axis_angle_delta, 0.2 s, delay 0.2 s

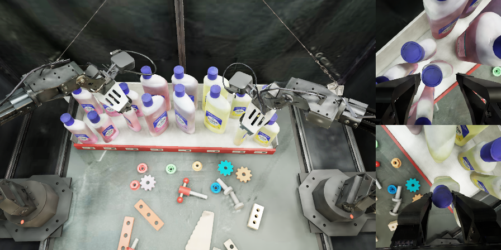R 207 -188 191, 20 25 -95, 79 -62 0, 30. L 276 187 197, 25 -25 -94, -69 -73 1, 53. Camera -140 -20 875, 44 1 -90, -1 -100 -2

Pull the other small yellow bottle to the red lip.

right position: -0.2 0.2 -0.4; rotation: 0.80 -0.59 0.15 1.3; gripper: 0.0
left position: -0.1 0.2 -1.3; rotation: 0.63 0.75 0.18 0.9; gripper: 5.4
